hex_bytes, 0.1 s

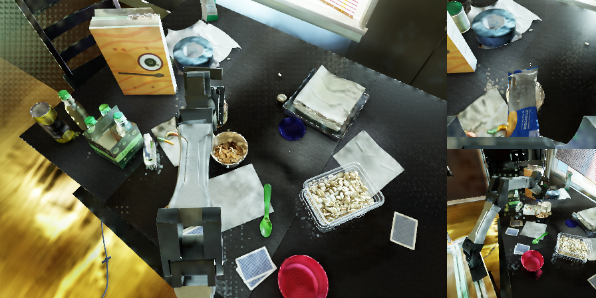R -55 667 486, 6 65 76, 100 0 -7, 45. Camera 805, -1 87 49, 100 1 0

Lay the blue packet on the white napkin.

7BE8327627D880381F74D
